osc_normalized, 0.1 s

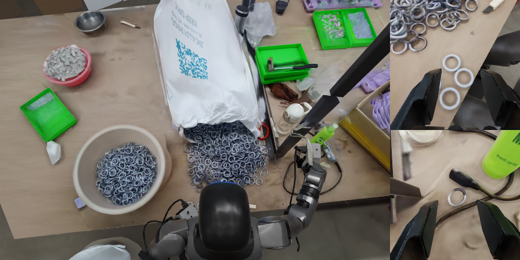R 303 -372 52, 65 -5 -76, -8 -100 -1, 43. L 79 75 45, 44 -60 -67, -81 -59 -1, 44. Camera -6 60 1084, 39 2 -92, 0 -100 -2

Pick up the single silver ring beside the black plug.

[0.001, -0.002, 0.002, 0.000, 0.000, 0.000, -0.04, 0.003, -0.001, -0.003, 0.000, 0.000, 0.000, -0.07]
